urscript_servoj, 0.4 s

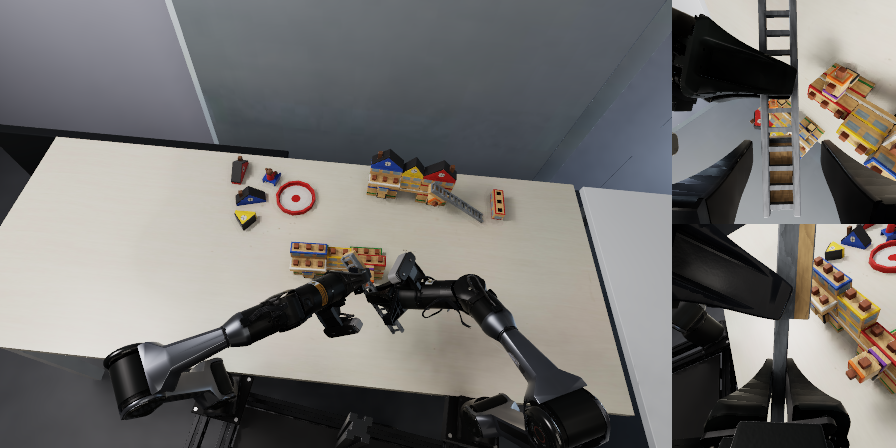R joints 31 78 -44 70 51 -74, 210 -29 216, 13 83 -55, 85 -38 -37, 9. L joints -61 66 -55 23 28 92, 229 18 251, 62 -55 -57, -2 71 -70, 56. Camera -120 43 1056, 51 3 -86, 10 -99 3
servoj([0.5340, 1.3529, -0.7629, 1.2229, 0.8820, -1.2911]) # right
rq_move(230) # right
servoj([-1.0626, 1.1477, -0.9549, 0.3984, 0.4804, 1.6011]) # left
rq_move(107) # left

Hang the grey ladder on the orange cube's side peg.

rq_move(255) # right
servoj([-1.0455, 1.1871, -0.9586, 0.4312, 0.4197, 1.5659]) # left
rq_move(110) # left
